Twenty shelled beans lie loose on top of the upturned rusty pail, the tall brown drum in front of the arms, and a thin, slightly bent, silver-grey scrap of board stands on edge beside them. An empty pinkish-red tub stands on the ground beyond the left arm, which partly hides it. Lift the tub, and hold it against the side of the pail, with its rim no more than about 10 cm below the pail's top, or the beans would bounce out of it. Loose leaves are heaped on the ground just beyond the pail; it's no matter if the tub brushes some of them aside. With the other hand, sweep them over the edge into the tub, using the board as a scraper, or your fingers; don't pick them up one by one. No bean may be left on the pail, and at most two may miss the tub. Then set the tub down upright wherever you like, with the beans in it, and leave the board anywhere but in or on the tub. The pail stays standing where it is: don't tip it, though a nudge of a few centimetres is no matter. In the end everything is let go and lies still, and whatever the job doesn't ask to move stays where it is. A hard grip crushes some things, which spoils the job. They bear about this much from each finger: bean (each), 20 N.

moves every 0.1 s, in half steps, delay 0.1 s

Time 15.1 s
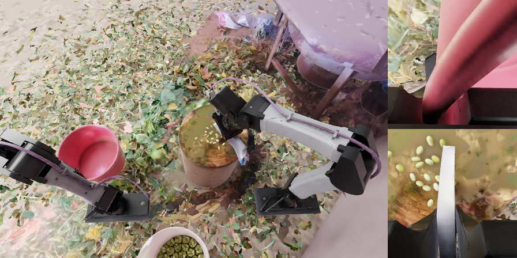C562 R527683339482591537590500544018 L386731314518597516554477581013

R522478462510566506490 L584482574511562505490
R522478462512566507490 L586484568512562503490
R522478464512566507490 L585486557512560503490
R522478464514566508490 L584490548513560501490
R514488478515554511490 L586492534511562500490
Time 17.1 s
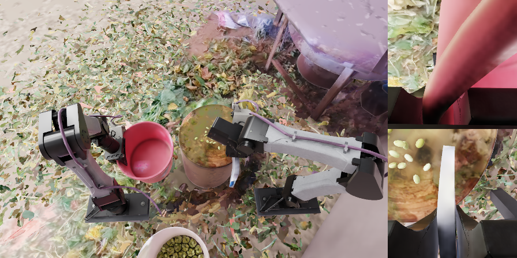C562 R533685326505589546600499491018 L422731330524597500597476508013

L504498500
hold
hold
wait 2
R498510499497500501490 L519500491
R498520499495500502490 L538500481
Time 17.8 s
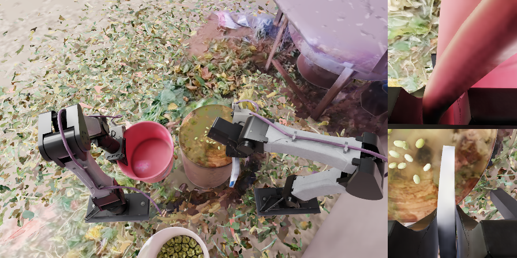C562 R533685326504589546600500491018 L423731329525597501597475507013

R503526499492500499490 L545500475
R508530497490500498490 L542500476496496498490
R506526496490498498490 L530500486496492498490
R507526494489498495490 L523500492498492499490
R507520494491498496490 L516500498500492500490
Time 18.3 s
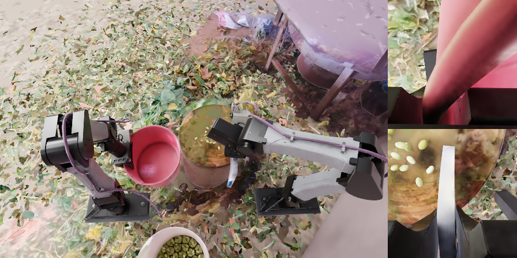C562 R532687326502589546600502491018 L430731325526597500597474505013

R506518496491498496490 L513500499500494500490
R507518494491498496490 L513500499
R506516496492498494490 L512500498
R506514496492498494490 L511502500
R506514496493498495490 L510502502
